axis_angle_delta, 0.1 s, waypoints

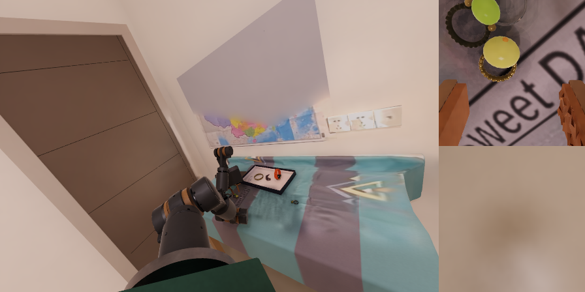R 515 -419 -253, 54 1 -84, -2 -100 -2, 72. L 270 810 47, 1 1 -100, 99 -11 1, 30. Base. Head 77 37. Camera 200 39 609, 11 94 -31, 90 -23 -38

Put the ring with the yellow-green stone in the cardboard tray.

right position: 0.0 0.0 0.0; rotation: 0.49 -0.79 0.36 0.1
left position: -0.8 -0.1 -0.3; rotation: -0.18 0.41 0.89 0.7; gripper: 3.0
base: 0.0 0.0 0.1
head: -0.2 0.1
